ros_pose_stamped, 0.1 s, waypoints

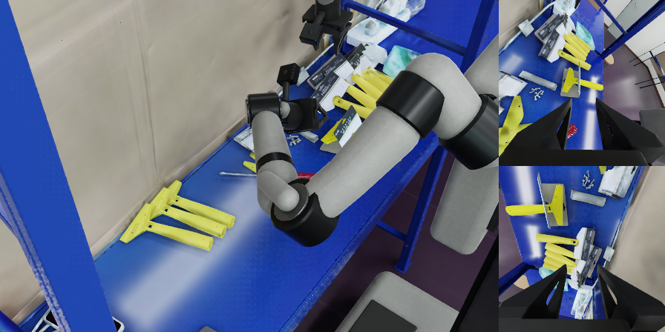R 456 -197 178, -9 0 -100, 98 16 -9, 50. L 357 -11 146, -19 -83 -53, -83 -16 54, 39. Camera -144 867 1081, 42 -53 -74, -79 -62 0
right_pose: {position: {x: 0.4564, y: -0.1974, z: 0.1777}, orientation: {x: -0.646, y: -0.762, z: 0.031, w: 0.033}}
right_gripper: {position: 0.0497}
left_pose: {position: {x: 0.3569, y: -0.0114, z: 0.1456}, orientation: {x: 0.744, y: -0.459, z: 0.155, w: 0.459}}
left_gripper: {position: 0.0390}

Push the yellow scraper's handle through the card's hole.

right_pose: {position: {x: 0.4562, y: -0.1976, z: 0.1775}, orientation: {x: -0.647, y: -0.761, z: 0.031, w: 0.033}}
right_gripper: {position: 0.0504}
left_pose: {position: {x: 0.3512, y: -0.0114, z: 0.1431}, orientation: {x: 0.744, y: -0.461, z: 0.146, w: 0.462}}
left_gripper: {position: 0.0401}
